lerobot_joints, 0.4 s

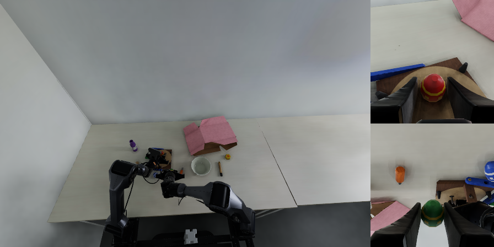R joints 73 120 -79 -50 51 -76, 278 68 86, 65 -2 -76, 4 100 1, 30. L joints -19 122 -43 8 -42 -5, 435 141 28, 76 -35 -54, -40 -92 3, 40. Camera -76 10 987, 64 -4 -77, -4 -100 2
{"right_j1.pos": 73.4, "right_j2.pos": 120.0, "right_j3.pos": -79.1, "right_j4.pos": -49.8, "right_j5.pos": 50.9, "right_j6.pos": -75.9, "right_grip.pos": 30, "left_j1.pos": -19.4, "left_j2.pos": 122.1, "left_j3.pos": -43.2, "left_j4.pos": 7.9, "left_j5.pos": -42.3, "left_j6.pos": -4.7, "left_grip.pos": 40}

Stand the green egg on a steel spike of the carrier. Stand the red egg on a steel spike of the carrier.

{"right_j1.pos": 73.4, "right_j2.pos": 120.0, "right_j3.pos": -79.1, "right_j4.pos": -49.8, "right_j5.pos": 50.9, "right_j6.pos": -75.9, "right_grip.pos": 25, "left_j1.pos": -18.9, "left_j2.pos": 111.9, "left_j3.pos": -39.6, "left_j4.pos": 8.8, "left_j5.pos": -35.4, "left_j6.pos": -6.0, "left_grip.pos": 40}
